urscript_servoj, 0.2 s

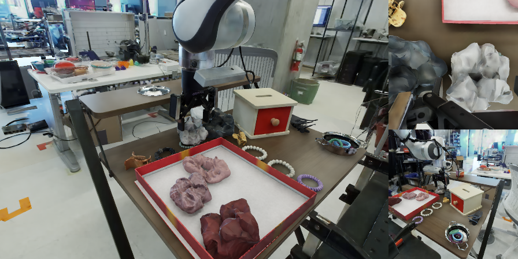R joints 4 59 2 -75 -3 135 5, 728 71 49, -2 0 -100, -5 100 0, 89. Camera 278 428 336, 69 -55 -46, -61 -79 4
servoj([0.0718, 1.0372, 0.0274, -1.3135, -0.0475, 2.3572, 0.0884])
rq_move(0)

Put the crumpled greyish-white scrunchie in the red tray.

servoj([0.0702, 1.0509, 0.0288, -1.3017, -0.0455, 2.3710, 0.0857])
rq_move(115)
